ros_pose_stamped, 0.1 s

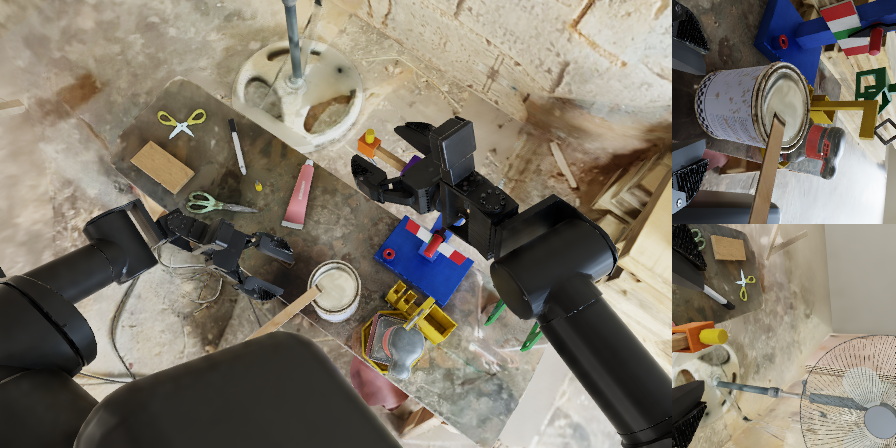R 496 193 370, 27 89 -37, 96 -29 -1, 78. L 271 235 107, 29 -79 -54, -94 -34 0, 58. Camera 148 18 995, 29 21 -93, 58 -81 0
right_pose: {position: {x: 0.4964, y: 0.1933, z: 0.3704}, orientation: {x: -0.666, y: -0.492, z: -0.449, w: 0.336}}
right_gripper: {position: 0.0782}
left_pose: {position: {x: 0.2714, y: 0.2352, z: 0.1073}, orientation: {x: 0.719, y: -0.502, z: 0.393, w: 0.277}}
left_gripper: {position: 0.0579}

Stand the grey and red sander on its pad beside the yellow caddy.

right_pose: {position: {x: 0.4974, y: 0.1943, z: 0.3735}, orientation: {x: -0.665, y: -0.491, z: -0.451, w: 0.337}}
right_gripper: {position: 0.0822}
left_pose: {position: {x: 0.2715, y: 0.2353, z: 0.1074}, orientation: {x: 0.719, y: -0.502, z: 0.393, w: 0.278}}
left_gripper: {position: 0.0583}
